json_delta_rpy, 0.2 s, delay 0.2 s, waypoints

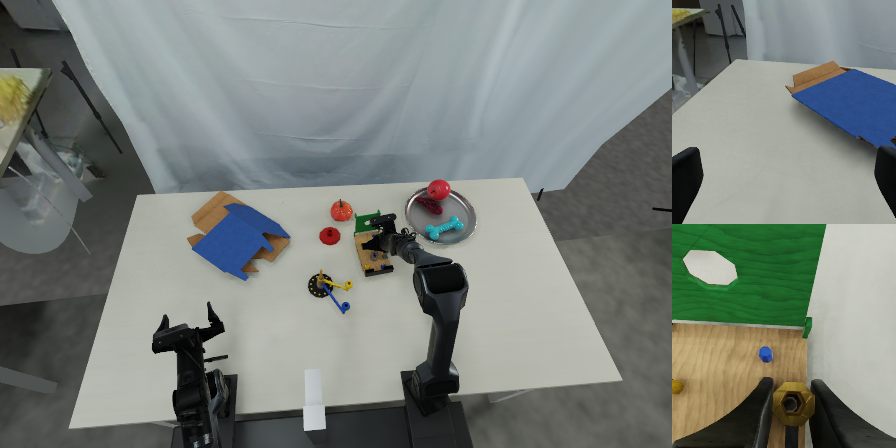R 465 -207 38, 57 11 -82, 20 -98 1, 20. L 170 334 170, 92 30 -25, 31 -95 -2, 100. Camera -149 -11 1054, 56 -4 -83, -3 -100 3

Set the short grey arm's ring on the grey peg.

{"right": {"position": {"x": 0.0, "y": 0.0, "z": -2.0}, "rotation": {"roll": 0.2, "pitch": 0.1, "yaw": -0.3}, "grip": 0.28}, "left": {"position": {"x": 0.1, "y": -0.1, "z": 0.2}}}
